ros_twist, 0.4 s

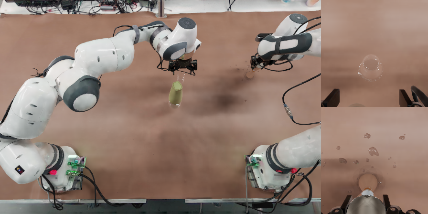R 494 -536 104, -3 -1 -100, 1 -100 1, 45. L 446 -104 119, -5 -4 -100, 0 -100 4, 85. Camera -87 14 1043, 34 0 -94, 0 -100 0

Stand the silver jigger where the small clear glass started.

right_twist: {linear: {x: 0.000, y: 0.001, z: -0.006}, angular: {x: 0.00, y: 0.00, z: 0.00}}
right_gripper: {position: 0.005}
left_twist: {linear: {x: 0.000, y: 0.001, z: -0.001}, angular: {x: -0.02, y: -0.01, z: 0.00}}
left_gripper: {position: 0.085}
